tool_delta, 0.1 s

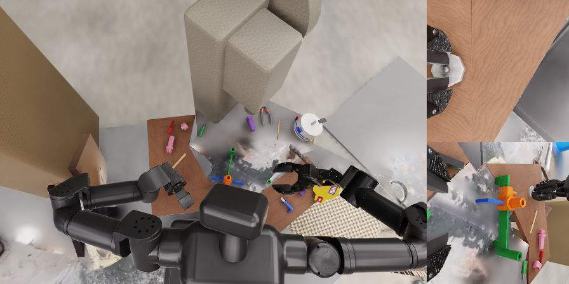R 268 1215 253, -81 58 11, 13 0 99, 55. L -149 1280 224, 0 100 0, -80 0 -60, 17. Camera 1302, 1 95 32, 100 -1 0

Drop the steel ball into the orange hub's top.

R500500500500500500501 L500499499500500500483
